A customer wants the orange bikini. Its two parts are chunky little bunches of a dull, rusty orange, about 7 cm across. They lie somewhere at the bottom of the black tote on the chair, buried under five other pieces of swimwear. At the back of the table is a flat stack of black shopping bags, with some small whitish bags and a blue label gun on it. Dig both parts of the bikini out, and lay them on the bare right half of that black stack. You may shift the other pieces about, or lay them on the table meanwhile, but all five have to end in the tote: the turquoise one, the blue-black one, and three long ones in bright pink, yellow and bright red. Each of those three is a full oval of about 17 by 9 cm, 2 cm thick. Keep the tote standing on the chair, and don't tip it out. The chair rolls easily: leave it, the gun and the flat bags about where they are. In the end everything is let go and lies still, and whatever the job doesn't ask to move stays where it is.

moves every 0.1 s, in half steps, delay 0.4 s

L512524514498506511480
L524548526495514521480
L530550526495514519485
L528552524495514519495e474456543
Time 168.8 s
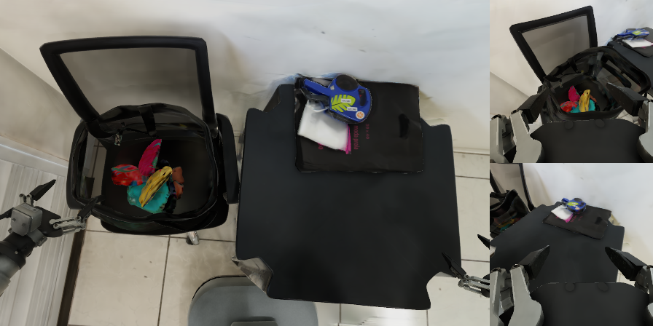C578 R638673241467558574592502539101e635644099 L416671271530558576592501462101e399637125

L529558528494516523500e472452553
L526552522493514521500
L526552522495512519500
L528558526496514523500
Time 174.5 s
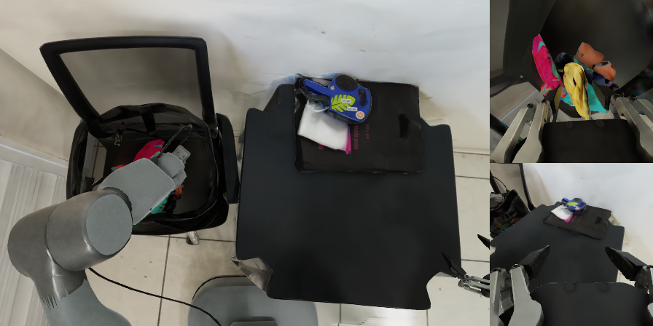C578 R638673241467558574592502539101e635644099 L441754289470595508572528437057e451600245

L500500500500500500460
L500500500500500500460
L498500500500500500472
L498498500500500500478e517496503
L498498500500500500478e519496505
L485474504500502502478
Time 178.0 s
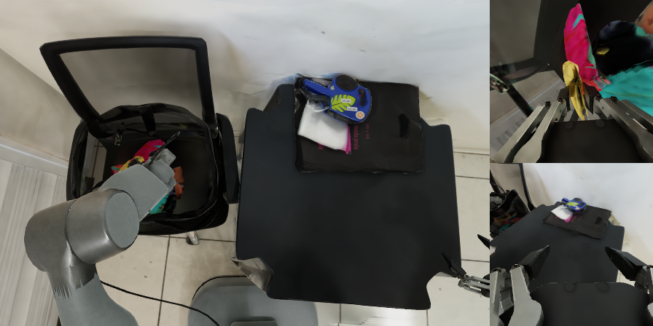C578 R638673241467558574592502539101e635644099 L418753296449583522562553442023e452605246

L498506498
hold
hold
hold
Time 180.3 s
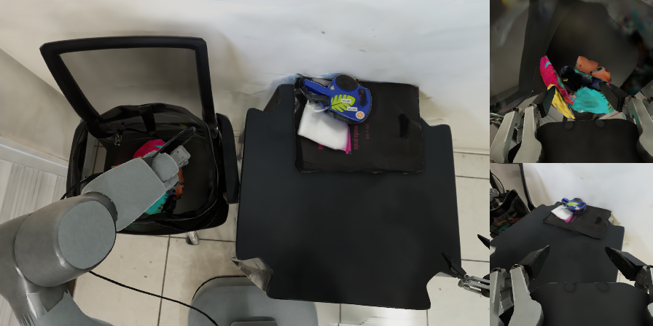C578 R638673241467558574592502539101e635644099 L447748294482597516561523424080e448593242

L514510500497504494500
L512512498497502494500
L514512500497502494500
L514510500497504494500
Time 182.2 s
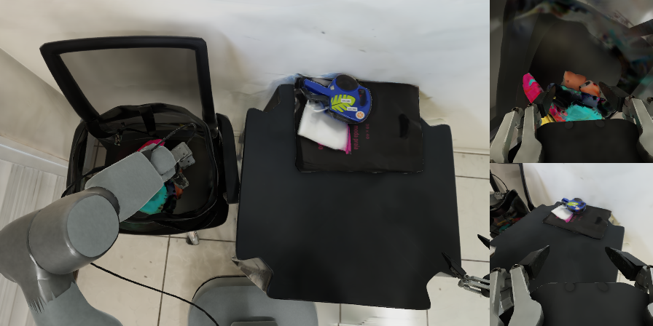C578 R638673241467558574592502539101e635644099 L455758294499600507559506419080e446604244

L498522502e489526498
L496520499e487524496
L495520497
L496518499
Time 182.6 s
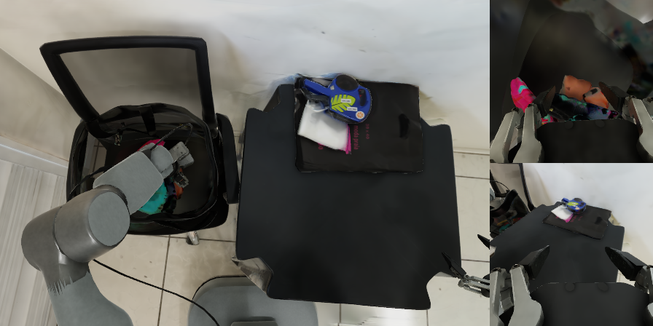C578 R638673241467558574592502539101e635644099 L454768296500600507559506420080e446613245

L494516499
L491514497
L491514497
L491516497
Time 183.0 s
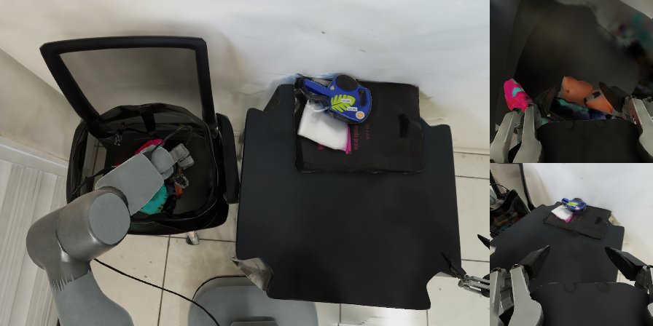C578 R638673241467558574592502539101e635644099 L454771295500600507559506420080e445617245

L493510497
L495506497
hold
hold
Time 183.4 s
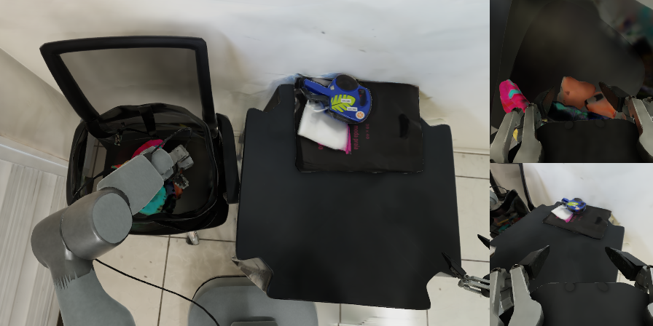C578 R638673241467558574592502539101e635644099 L453774295500600507559506420080e445619245

hold
hold
L498500498498500500460
L498500498498500500460
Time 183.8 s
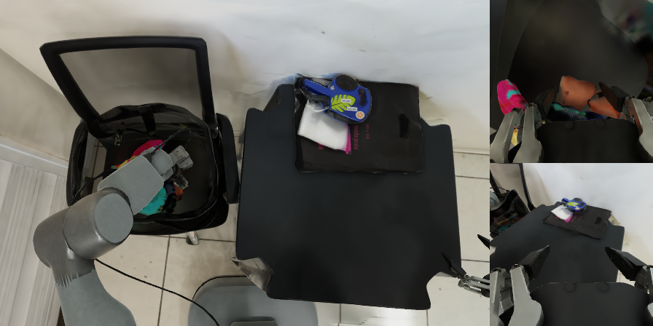C578 R638673241467558574592502539101e635644099 L453775295500600507559506420080e445620245

L498498500500500500460
L499500496500500500460
L501500494500500500460
L501502494498500500468
L501500494498500498468
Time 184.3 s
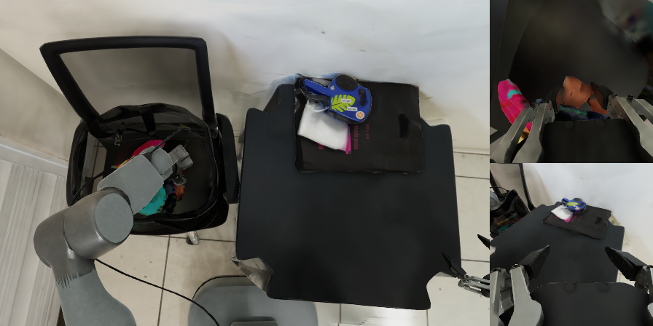C578 R638673241467558574592502539101e635644099 L452774296500600507559506420042e445620245

L501500496500500500469
L521486505507500493490
L542472511514500486490
L540440512510500488471
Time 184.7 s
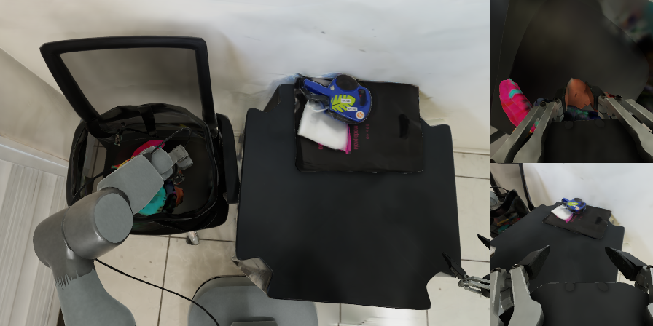C578 R638673241467558574592502539101e635644099 L452774295500600507559506420033e444619245

L532414509505500495480
L521398519
L516400514
L500500500500500500500
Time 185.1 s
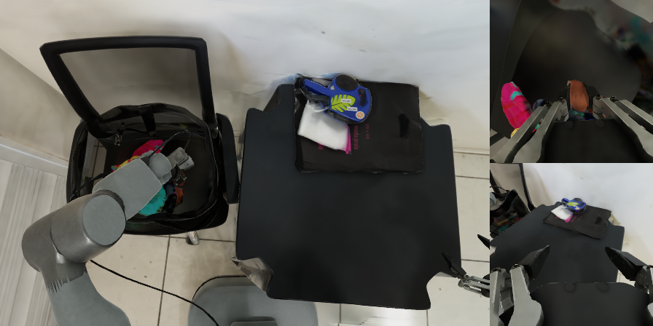C578 R638673241467558574592502539101e635644099 L457770294506599511560506420003e442614244

L500500500
L499494492
L505474519
L502490514
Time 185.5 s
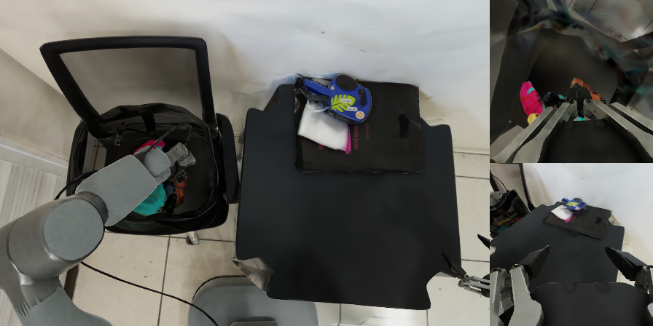C578 R638673241467558574592502539101e635644099 L460757296507599513560507420000e440603241

L502494510
L502494510
L501496508
L501498506
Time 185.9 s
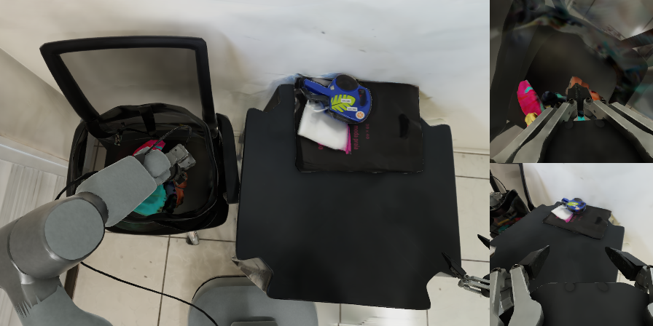C578 R638673241467558574592502539101e635644099 L459757294506599511560506420000e440603241

L501498504
hold
hold
hold
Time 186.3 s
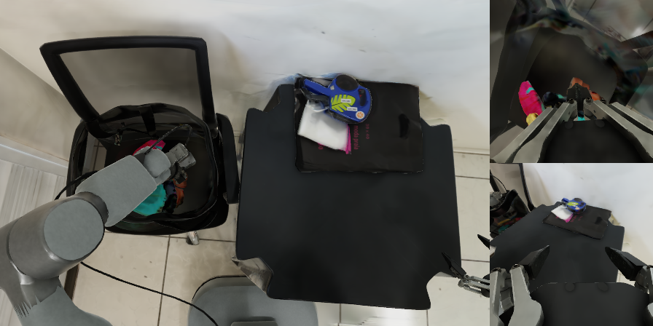C578 R638673241467558574592502539101e635644099 L460756295506599512560506420000e440603241

hold
L495496497500496502540
L491494493498492502540
L492494487498492502540
L490494487498492502540
L492494485496492503540
L492494489498492502539
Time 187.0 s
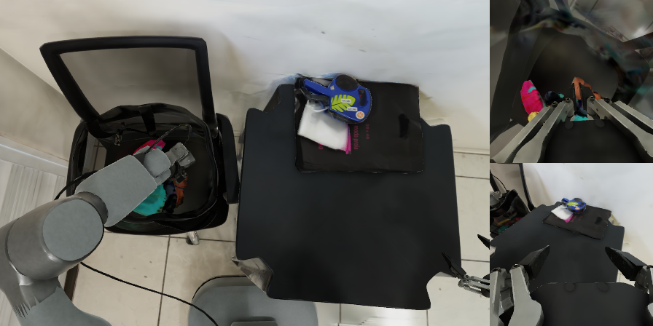C578 R638673241467558574592502539101e635644099 L459755295505599512562507422027e439602241

L497496492500496500525
L499500494498498500512
L499502496
hold
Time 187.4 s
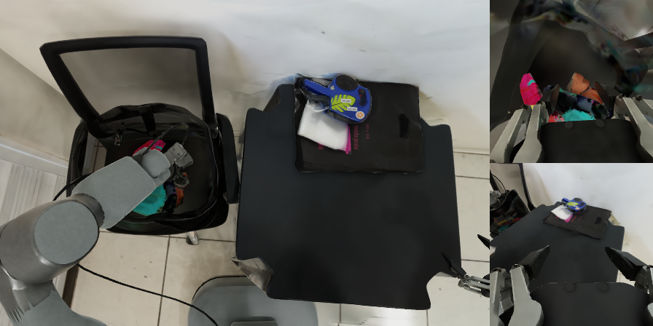C578 R638673241467558574592502539101e635644099 L457754293502599512566508425079e439601240

L501502496
L501502496
L501502496
L501502496
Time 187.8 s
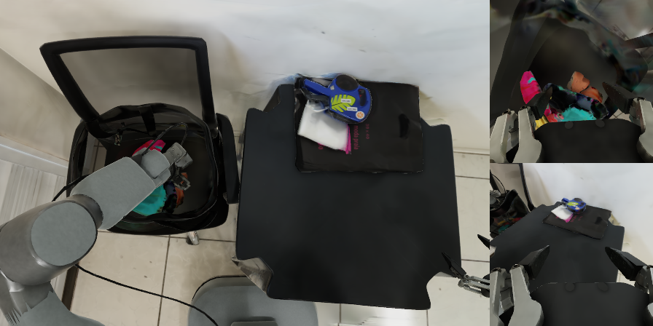C578 R638673241467558574592502539101e635644099 L457754293502599511567507426090e438601240

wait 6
L499510496499514496483
L499520494497526494483
L489526494497528494487
L492526499497530494495
L492544499498520498500
L495554505500508500500
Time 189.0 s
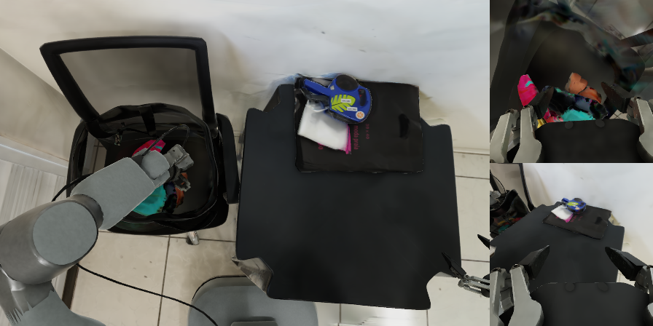C578 R638673241467558574592502539101e635644099 L458756291506599510559504419077e439602241

L498550500
L498538502
L499530506
L499526506e494528499
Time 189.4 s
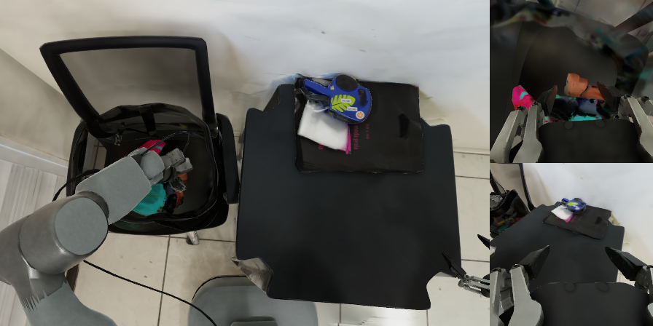C578 R638673241467558574592502539101e635644099 L457764291510599507547502412073e440608243

L499522506e494524499
L497518505
L497514505
L499512506
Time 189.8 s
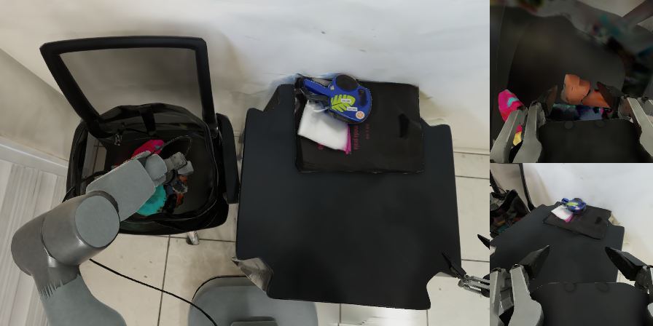C578 R638673241467558574592502539101e635644099 L457771290509599507546501411073e441615244

L499512506
L499514504
L499508504
L501502504
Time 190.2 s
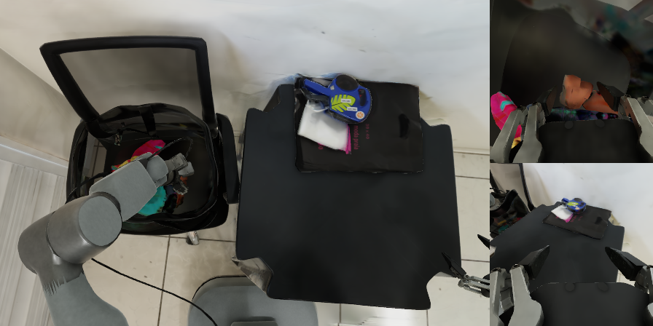C578 R638673241467558574592502539101e635644099 L457774290510599507546501411073e441619244

L499498506
L499498506
L499498506
L499498506
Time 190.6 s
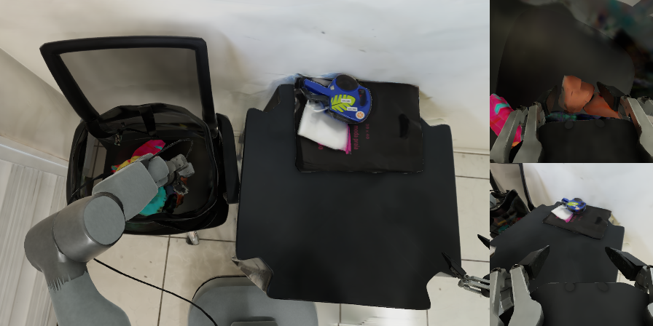C578 R638673241467558574592502539101e635644099 L457776290510599507546501411073e441621244

hold
hold
hold
hold
L500500500500502500477
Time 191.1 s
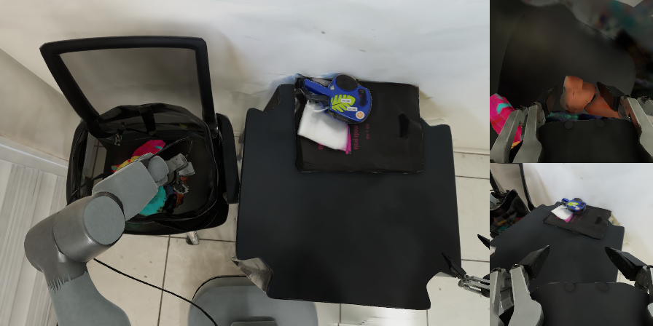C578 R638673241467558574592502539101e635644099 L457776291510599507547502412073e441621244

L500500500500502500477
L498498500500500500483
L498498500500500500495
L506498509
L513498516501500496500
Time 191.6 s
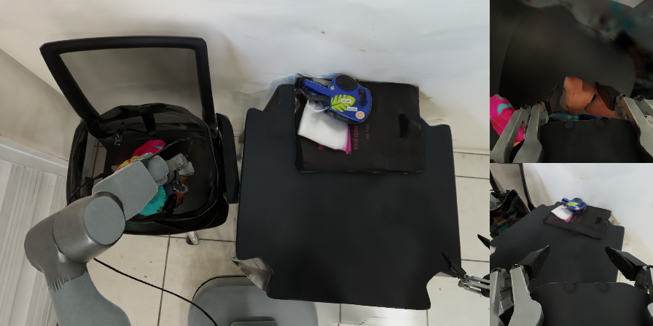C578 R638673241467558574592502539101e635644099 L457776291510599507546502411055e441621244

L518498522503500495500
L515502516
L514502514501500496500
L509500509
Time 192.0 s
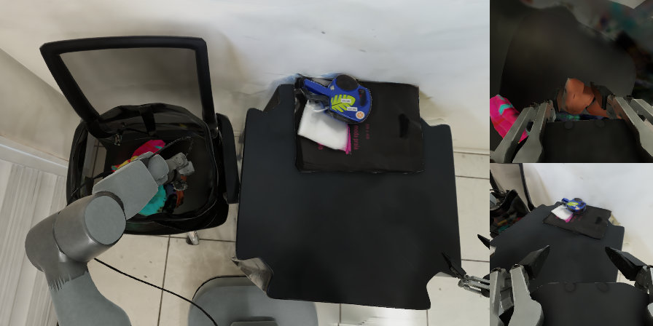C578 R638673241467558574592502539101e635644099 L458775293511599507546502411051e442621244

L505500507
L509500509
L512500510502500498500
L512500510
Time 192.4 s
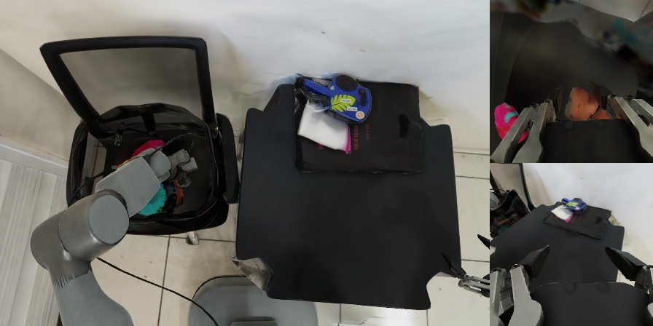C578 R638673241467558574592502539101e635644099 L460776296513599509546502411051e442622244

L507500505
L504500501
hold
hold
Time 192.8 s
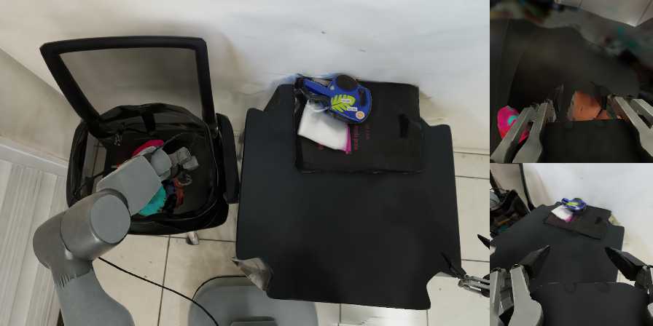C578 R638673241467558574592502539101e635644099 L462775297514599509546502411051e443623245

L500482498500516502520
L495464495501530506520
L489452498501534508514
L487450494501536508500
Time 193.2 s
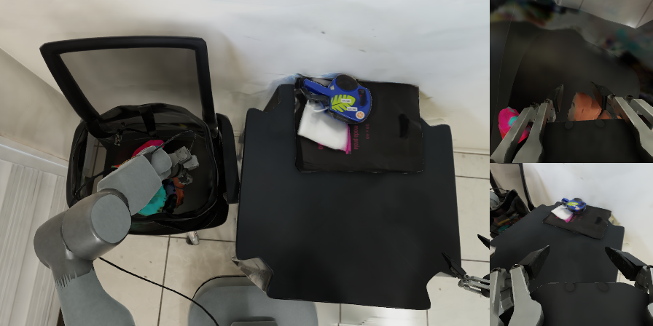C578 R638673241467558574592502539101e635644099 L462775298514599509546502411051e443622245

L482464491501536508500
L480476487499534508500
L484498486499522504500
L489510494500512502500e491508497
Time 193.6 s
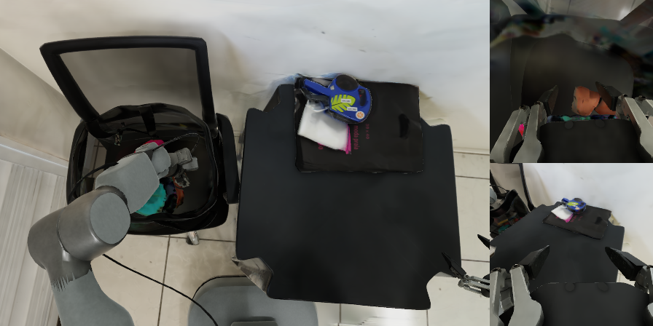C578 R638673241467558574592502539101e635644099 L460768296511599507524504403070e445616245

L489516494500508502500e489514498
L493514495
L493512497500504500500
L493512497500506502500
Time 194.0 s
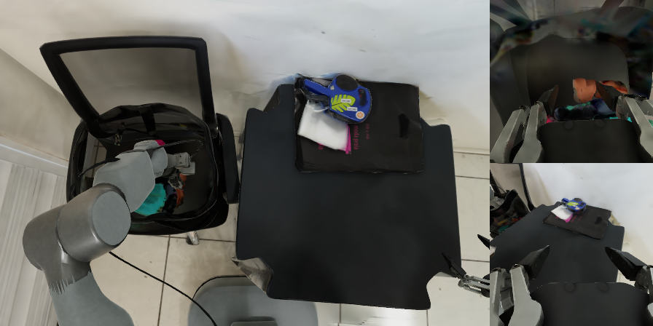C578 R638673241467558574592502539101e635644099 L457766294508600505506505400070e446612246

L491514495
L495510497500504500500
L496504499
hold
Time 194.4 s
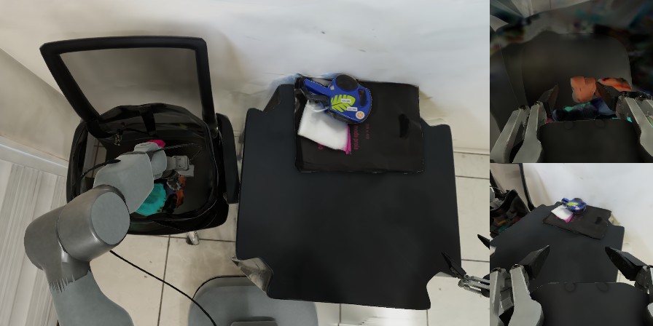C578 R638673241467558574592502539101e635644099 L456768294508600505502505400070e445615245

hold
hold
L498510498
L497518496
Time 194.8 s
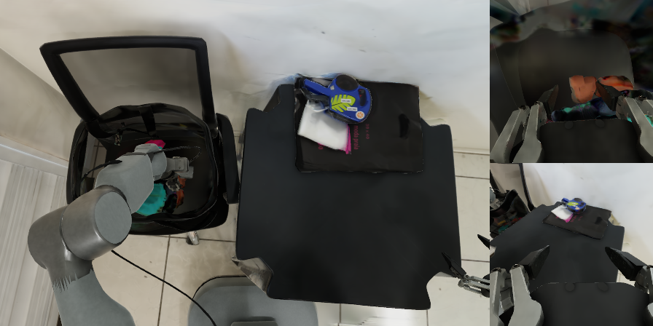C578 R638673241467558574592502539101e635644099 L456770293508600505501505400070e446616246

L498520500
L499516508
L500510514
L500508514
L500506512
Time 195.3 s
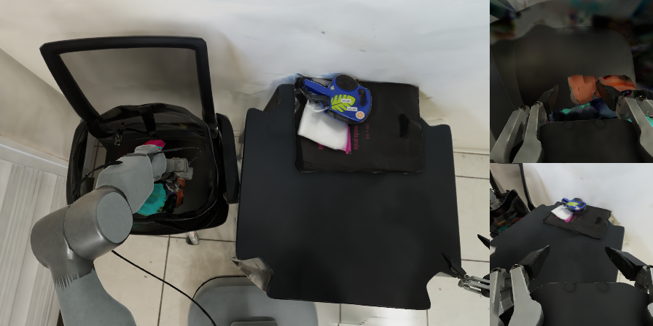C578 R638673241467558574592502539101e635644099 L455772293508600504501504400070e446618246

L500510510
L499514508
L499516506
L498512502
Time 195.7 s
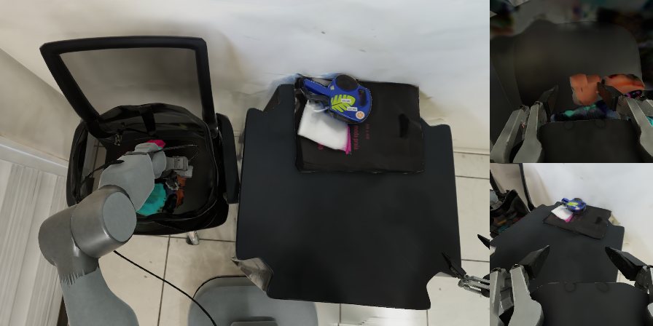C578 R638673241467558574592502539101e635644099 L454774295508600504501504400071e446621246

L500510498
L499512494
L501512494
L501512492
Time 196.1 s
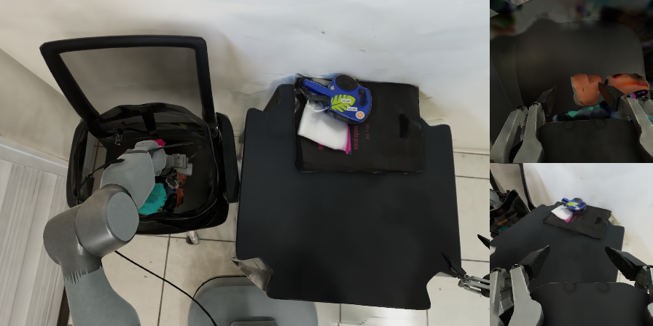C578 R638673241467558574592502539101e635644099 L454774297508600505501505400073e447622246

L501510492
L499510494
L499512494
L501512492
L501512492
L501510492
L501510492
L501510492
L499504492
L498498490
L499500484
L500506478
L499506480
L499512482
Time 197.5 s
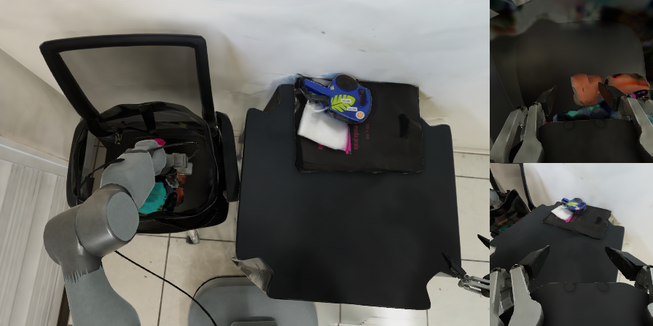C578 R638673241467558574592502539101e635644099 L454774297508600505501505400073e447622246

L499518484
L499524484
L499524482
L499520482
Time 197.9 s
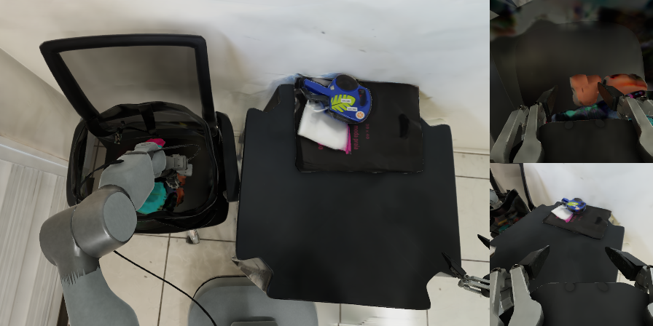C578 R638673241467558574592502539101e635644099 L454774296508599506501506400071e446621246

L499518482
L499518482
L499518482
L499518482
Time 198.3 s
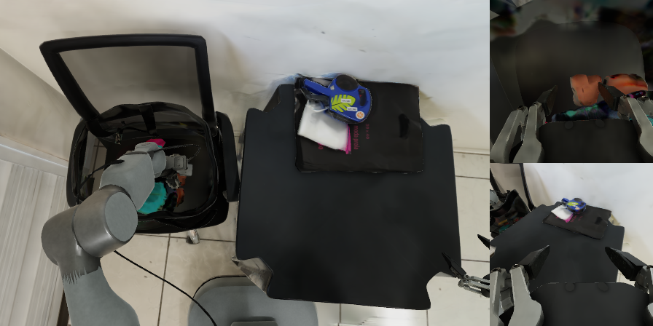C578 R638673241467558574592502539101e635644099 L454774297508599506501506400073e446621246

L499518482
L499518482
L499518482
L499518482
L499518482
L499518482
L499518482
L499518482
L499500482
L499484482
L499488482
L499494492
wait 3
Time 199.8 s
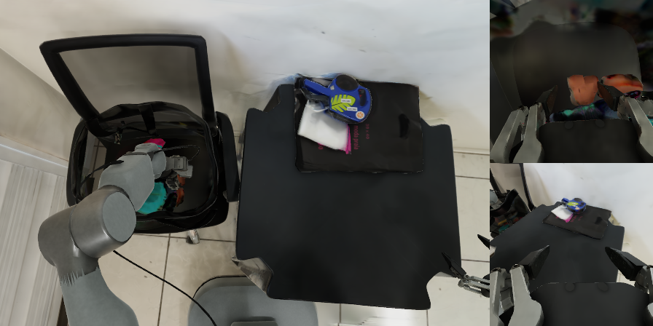C578 R638673241467558574592502539101e635644099 L454773294508600505501505400071e446620246

hold
L500500512
L498500525
L499500531
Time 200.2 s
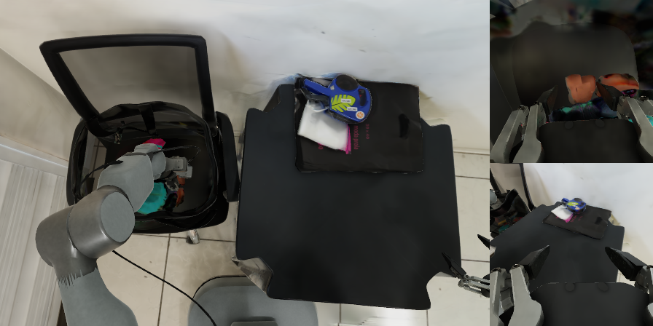C578 R638673241467558574592502539101e635644099 L454773294508600505501505400071e446620246

L502500526
L504502514
L505502503
L504504489
L505504481
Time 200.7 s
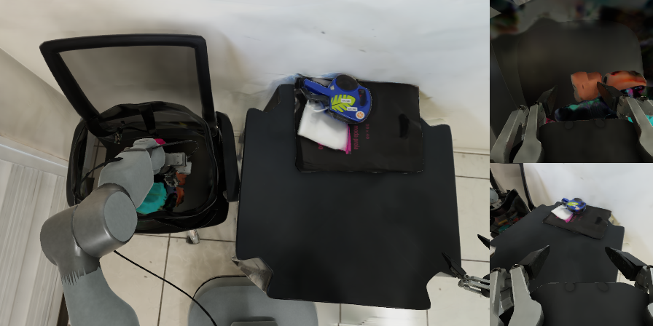C578 R638673241467558574592502539101e635644099 L453772298508600504501504400071e447621246

L502502486
L501504494
L500510498
L500514498e491514497
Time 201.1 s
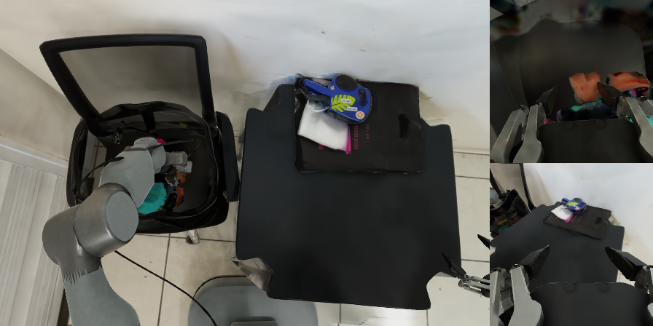C578 R638673241467558574592502539101e635644099 L454773297508600505501505400071e447621246

L502518498e491518497
L502518500
L500514498
L498508498
